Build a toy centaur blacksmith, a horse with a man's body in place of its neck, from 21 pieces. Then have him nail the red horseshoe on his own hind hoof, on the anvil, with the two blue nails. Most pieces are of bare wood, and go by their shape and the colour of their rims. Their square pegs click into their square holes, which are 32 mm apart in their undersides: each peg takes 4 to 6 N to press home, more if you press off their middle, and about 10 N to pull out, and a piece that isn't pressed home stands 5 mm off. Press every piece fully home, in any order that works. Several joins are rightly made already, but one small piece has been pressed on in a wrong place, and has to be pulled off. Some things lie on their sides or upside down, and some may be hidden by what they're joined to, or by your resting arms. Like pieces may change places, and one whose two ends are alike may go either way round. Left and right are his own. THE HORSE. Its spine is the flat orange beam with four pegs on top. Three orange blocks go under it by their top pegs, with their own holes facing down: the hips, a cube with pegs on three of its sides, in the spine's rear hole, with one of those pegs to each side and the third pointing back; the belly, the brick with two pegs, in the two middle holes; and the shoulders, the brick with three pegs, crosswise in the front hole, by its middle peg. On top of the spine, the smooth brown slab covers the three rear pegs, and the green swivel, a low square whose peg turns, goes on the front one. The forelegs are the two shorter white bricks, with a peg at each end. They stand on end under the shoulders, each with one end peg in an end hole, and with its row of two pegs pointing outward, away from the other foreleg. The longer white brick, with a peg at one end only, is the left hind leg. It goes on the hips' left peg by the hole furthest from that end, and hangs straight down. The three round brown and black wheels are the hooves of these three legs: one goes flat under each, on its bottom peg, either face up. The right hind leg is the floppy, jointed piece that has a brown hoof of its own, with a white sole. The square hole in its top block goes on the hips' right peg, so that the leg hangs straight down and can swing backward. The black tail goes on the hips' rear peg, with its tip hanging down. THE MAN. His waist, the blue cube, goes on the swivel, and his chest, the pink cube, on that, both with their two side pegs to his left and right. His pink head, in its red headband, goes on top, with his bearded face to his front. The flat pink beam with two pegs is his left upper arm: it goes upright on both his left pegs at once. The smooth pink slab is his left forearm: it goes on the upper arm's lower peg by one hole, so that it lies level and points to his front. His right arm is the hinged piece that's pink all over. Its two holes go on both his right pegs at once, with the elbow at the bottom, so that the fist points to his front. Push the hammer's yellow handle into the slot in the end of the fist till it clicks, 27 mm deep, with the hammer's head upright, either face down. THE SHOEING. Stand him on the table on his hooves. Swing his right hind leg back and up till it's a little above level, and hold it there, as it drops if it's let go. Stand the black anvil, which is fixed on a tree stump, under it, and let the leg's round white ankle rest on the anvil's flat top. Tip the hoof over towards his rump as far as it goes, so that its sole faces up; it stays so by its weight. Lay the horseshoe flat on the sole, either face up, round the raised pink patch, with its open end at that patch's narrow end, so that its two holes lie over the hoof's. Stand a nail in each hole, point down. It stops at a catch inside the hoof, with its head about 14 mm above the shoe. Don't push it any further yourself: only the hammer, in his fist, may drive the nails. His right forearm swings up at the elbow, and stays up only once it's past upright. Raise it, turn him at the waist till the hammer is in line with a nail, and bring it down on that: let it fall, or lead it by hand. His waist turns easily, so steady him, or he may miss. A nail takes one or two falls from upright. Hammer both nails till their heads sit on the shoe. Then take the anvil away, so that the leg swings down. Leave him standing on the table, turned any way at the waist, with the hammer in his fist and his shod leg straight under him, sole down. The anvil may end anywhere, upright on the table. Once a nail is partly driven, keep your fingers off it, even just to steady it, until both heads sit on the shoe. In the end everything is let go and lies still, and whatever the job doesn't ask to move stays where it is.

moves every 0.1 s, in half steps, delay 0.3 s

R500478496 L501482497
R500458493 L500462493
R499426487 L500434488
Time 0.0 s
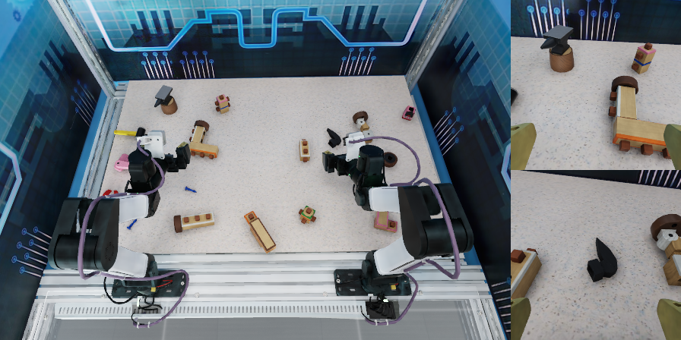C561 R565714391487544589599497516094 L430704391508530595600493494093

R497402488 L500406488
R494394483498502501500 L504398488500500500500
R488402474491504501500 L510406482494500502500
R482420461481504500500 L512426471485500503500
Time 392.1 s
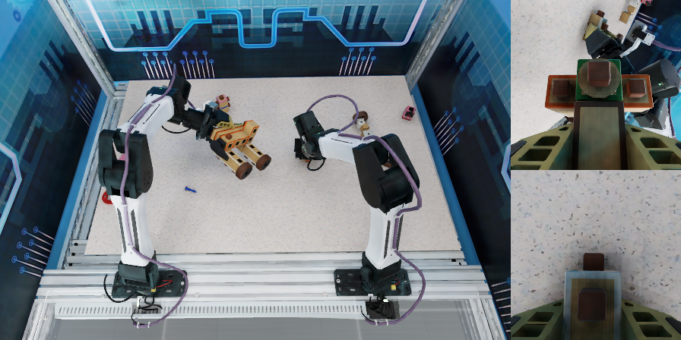C561 R541733401503587550600500494031 L480695393588546492546418534031

R500494500
R501494502
R501494502
R501494502
R498494501
R499494503
R501494502
R501494502
R501494502
R501496502
R501496502
R501496502
R501496502
R501496502
R501496502
R501496502
R504496502
R504498502
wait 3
R500472500 L522500486500508500490
R500446500 L543500470500514500490
R496422491499496503490 L565500453500520500490
R491408487500492507490 L579500445500524500490
R491420482497490509490 L567500450500522500490
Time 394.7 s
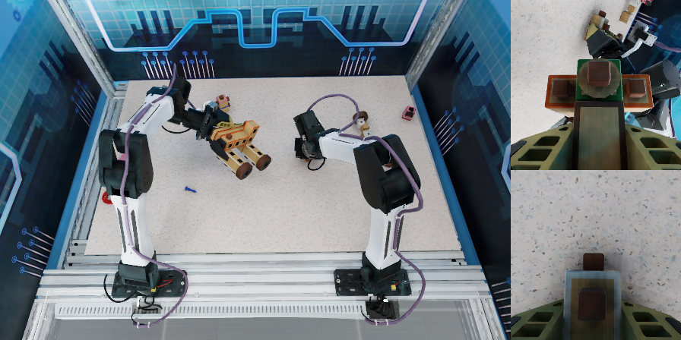C561 R541731401504586550600499494031 L481695392588546491546418534031

R479438459492480517490 L561498454500520500490
R468456440487470525490 L557498456500518500490
R464464421484462531490 L539498472502512499490
R463472409483456532490 L524498485502508499490
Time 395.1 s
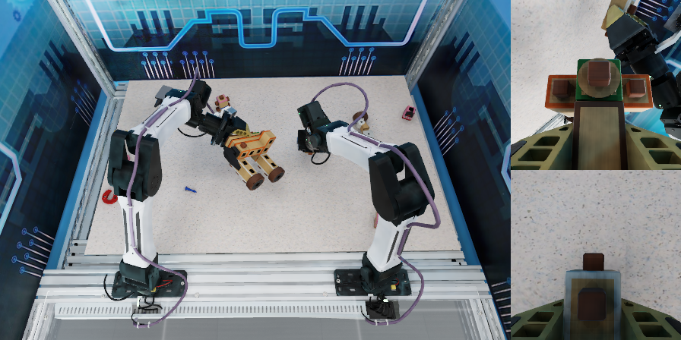C561 R541717400501585553600503494031 L494695384586546480550418529031

R461478406482454535490 L506498498
R457478407482452535490 L500498504
R454476406483452537490 L500498504
R451472405484452539490 L500498504
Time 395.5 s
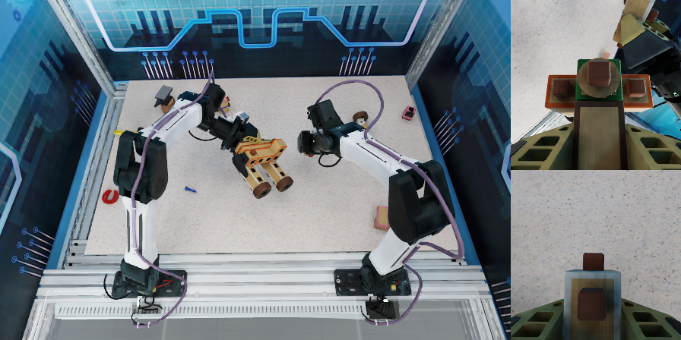C561 R537708391482584551598517507031 L500695378585546473552419525031

R452472403484452539490 L500498504
R454472406484452539490 L500498504
R462482427486462530490 L500498504
R465484434487464527490 L500498504
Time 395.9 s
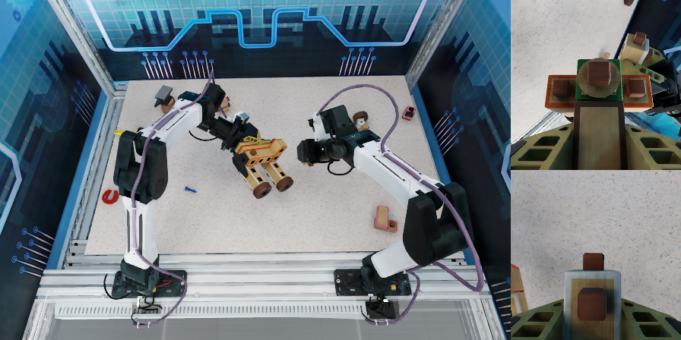C561 R533703379460581543592533523031 L500695378585546473552419525031

R468486440487468525490 L500498504
R471486440489468524490 L500498504
R475486447490472521490 L500498504
R474492467492478517490 L500498504
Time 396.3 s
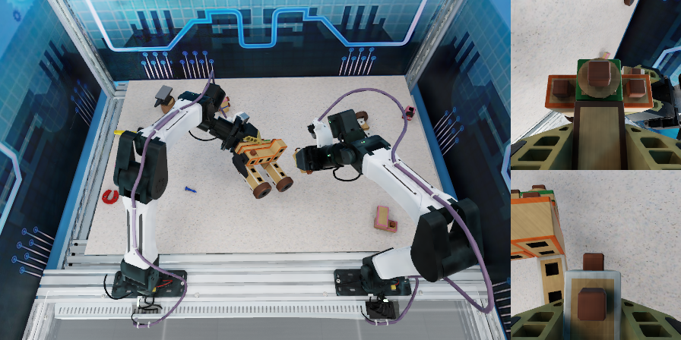C561 R528699370445576533582545534031 L500695378585546473552419525031

R475496483491482513490 L500498504
R474500493493484512490 L500498504
R473500498492484510490 L500498504
R470500505494486509490 L500500504
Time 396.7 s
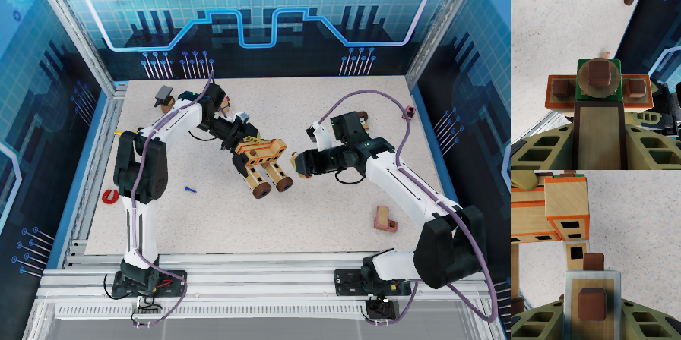C561 R526696365437573528577551539031 L500695378585546473552419525031

R469496511495486510490
R469490511498486511490 L499504503
R471490507498486511490 L499504503
R473490503498486511490 L499504503
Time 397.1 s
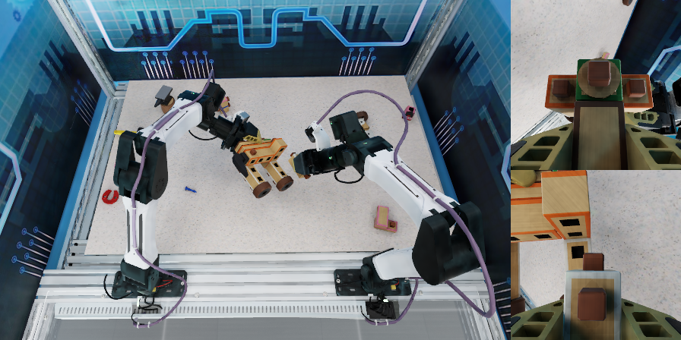C561 R525697366436573526576552539031 L500694379585546474552418524031

R475492502498486511490 L499504503
R475492502498488508490 L501504502
R475492502498488508490 L499504503
R476492503498488508490 L499504503
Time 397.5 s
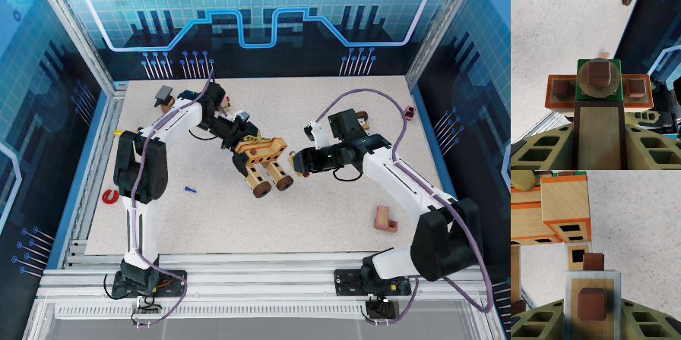C561 R524697367436572525575553539031 L500694379585546474552418524031

R478492502498488508490 L500506500
R477492501498488508490 L500506500
R477494501498488508490 L500508500
R477494501498488508490 L500506500
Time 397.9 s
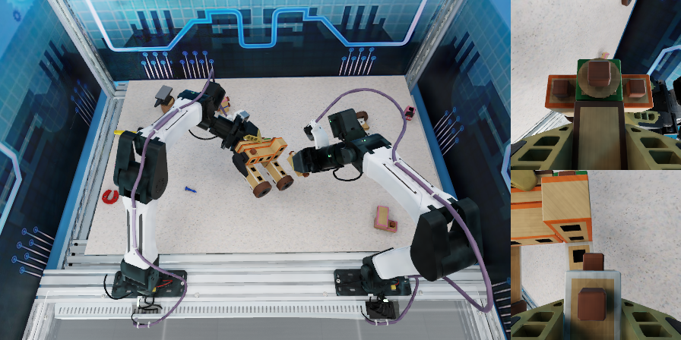C561 R524697367436572525575553539031 L500694379585546474552418524031

R477494501498488508490 L498508501
R477494501498488508490 L498508501
R477494501498488508490 L500506500
R480494499498488508490 L500508500
R483494496499490506490 L500508500
R491496497500494504490 L498508501
R493498497 L500506500
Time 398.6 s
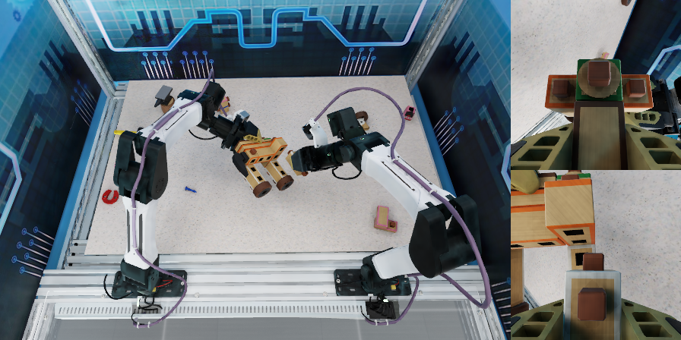C561 R523697367434571523573555540031 L500694379585546474552418524031

R493498497 L500508500
R496500498 L500506500
R496500498 L498508501
R496500498 L500506500
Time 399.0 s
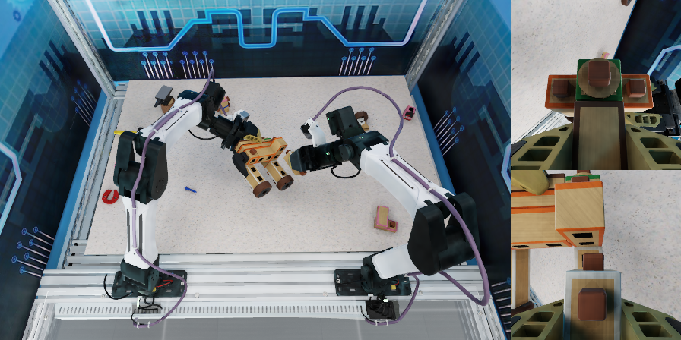C561 R522696367432570522572556541031 L500694379585546474552418524031

R496500498 L500506500
R496500498 L498506501
R496500498 L500506500
L500508500
L498508501
L498508501
L498508501
L500508500
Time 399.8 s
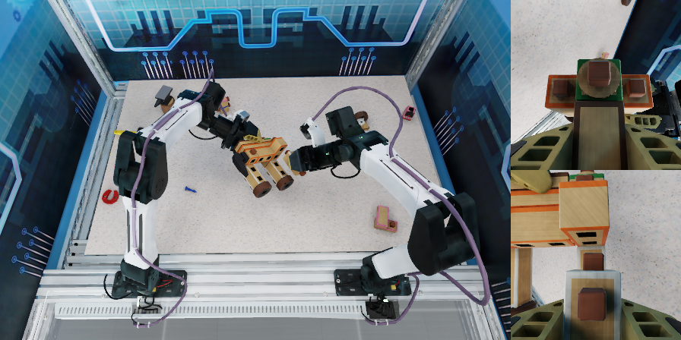C561 R521696367432570521571557542031 L500694379585546474552418524031

L500508500
L500506500
L500506500
L500506500
R496504505502498499490 L498506501
R493506507504496500490 L498508501
R490506511 L500506500
R491502515 L500506500
R494500513 L500506500
R497494509 L498508501
R498490508 L498508501
R498490508 L500508500
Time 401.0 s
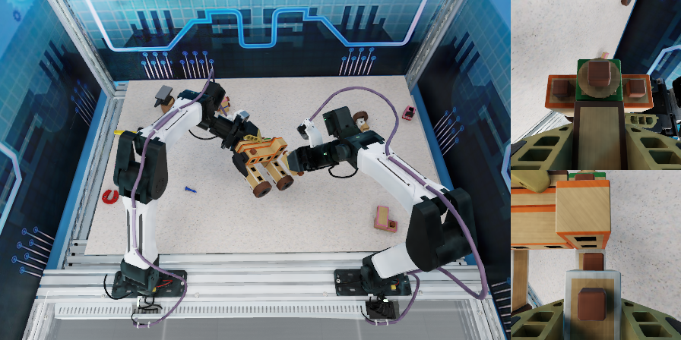C561 R520698368432570520570556544031 L500694379585546474552418524031

R498488508 L500506500
R498490508 L500508500
R498490508 L500508500
R497490507 L498508501
R497490507 L498508501
R497490507 L500508500
R500490507 L500506500
R500490507 L500508500
R500490507 L498508501
R500492507 L498508501
R502492506 L498506501
R500494504 L498508501
R500494504 L500508500
R500494504 L500506500
R500494504 L498508501
R500494504 L498508501
R500494504 L500508500
R500494504 L500506500
R500496504 L498506501
L498508501
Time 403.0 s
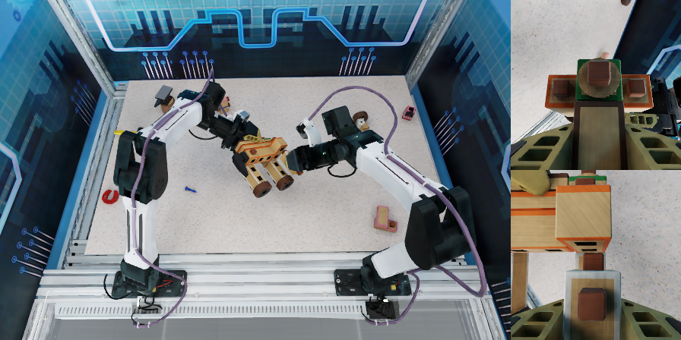C561 R519697368431570520570556545031 L500694379585546474552418524031

L500508500
L500508500
L498506501
R503500501 L498508501
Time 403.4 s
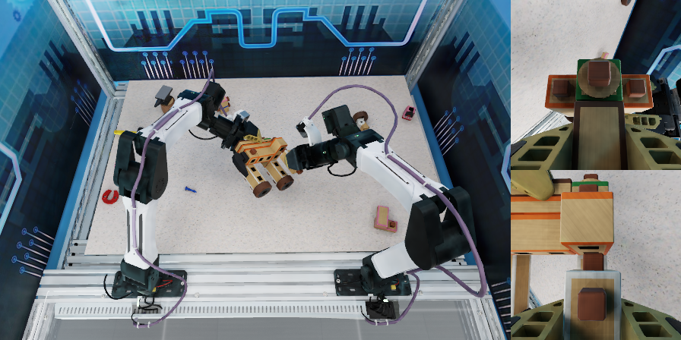C561 R519697369431569521570556545031 L500694379585546474552418524031

R501498502501502497490 L500506500
R501498502 L500508500
R501498502 L498506501
L498508501
R504504500 L498508501
R504504500 L500508500
R503506498 L500506500
R503506498 L500508500
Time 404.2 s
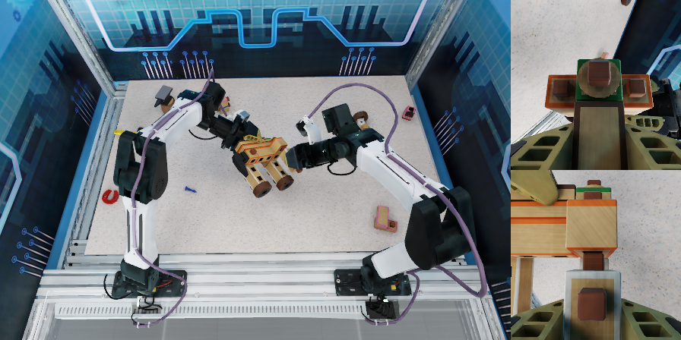C561 R519695369431569522570556546031 L500694379585546474552418524031

R505506497 L500508500
R505506497 L498508501
R503506498 L498508501
R503506498 L500508500
R505506497 L500508500
R505506497 L498506501
R503506498 L498508501
R503506498 L500506500
R505506497 L500506500
R506506498 L500508500
R505506497 L498508501
R503506498 L500508500
R503506498 L500506500
R505506497 L500506500
R505506497 L498508501
R505506497 L500508500
R505506497 L500508500
R505506497 L498508501
R503506498 L500506500
R503506498 L500508500
R503504498 L498508501
R502504496 L500508500
R502504496 L500508500
R502504496 L498506501
R502504496 L498508501
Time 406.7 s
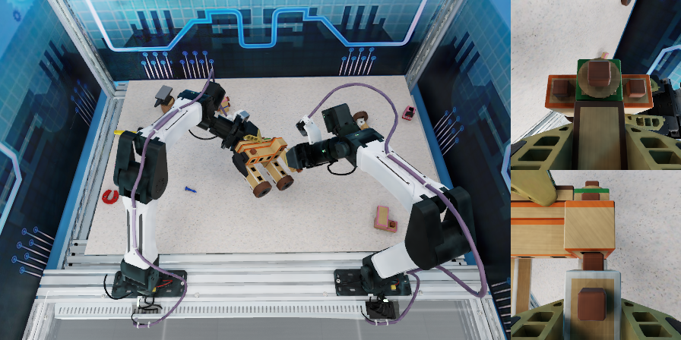C561 R519696370432569522570555545031 L500694379585546474552418524031

R502504496 L500508500
R502504496 L500508500
R502504496 L498508501
R502504496 L500508500
R502504496 L500508500
R502504496 L498508501
R501502497 L498508501
L500506500
L500508500
L500508500
L500508500
L498508501
L500508500
L500508500
L498508501
L498508501
L500508500
L498506501
L498508501
L500508500
L500506500
L498506501
L498508501
L500508500
L500508500
L500506500
L498506501
L498506501
L500508500
L500506500
L498506501
L500508500
L500506500
L498506501
L500508500
L500506500
L498506501
L500508500
L500508500
L500506500
L498506501
L498508501
L500508500
L500506500
L500508500
L498508501
L498508501
L500506500
L500506500
L500508500
L500508500
L498508501
L500506500
L500506500
L500508500
L500506500
L498506501
L498508501
L500506500
L500506500
L500506500
L498508501
L498506501
L500506500
L500506500
L500506500
L500506500
L500506500
L500506500
L500506500
L500506500
L500506500
L500506500
L498506501
L500506500
L500504500
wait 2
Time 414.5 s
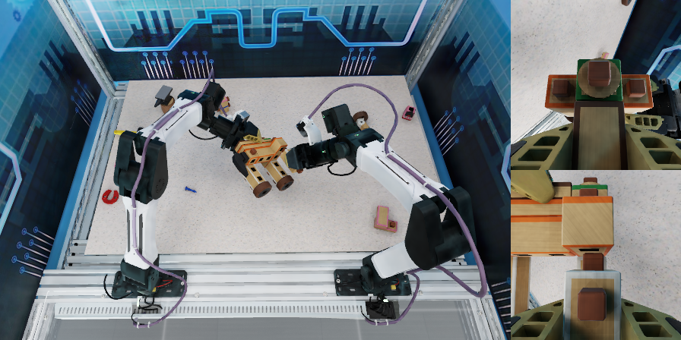C561 R519696369432570522571555545031 L500694379585546474552418524031

R498502504
R495502510
R493502514
R489502519
R489502519
R491496520
R491490520
R494488520
R494488520
